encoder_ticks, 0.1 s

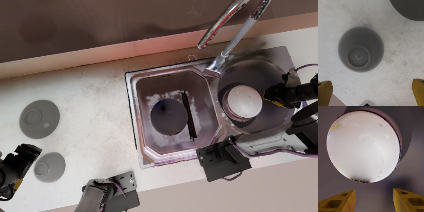R joints -68 105 65 -53 -10 -30, 138 -499 38, 15 11 -98, -61 -77 -18, 40. L joints 53 76 62 -66 2 6, 154 425 148, 13 12 -98, 72 -69 1, 86. Camera 98 3 699, 22 -7 -97, -29 -96 0
1272,3240,2790,1442,1932,1705,40,2648,2911,2753,1297,2070,2121,86

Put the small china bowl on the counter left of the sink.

1262,3273,2815,1425,1946,1703,40,2665,2920,2744,1304,2063,2111,85
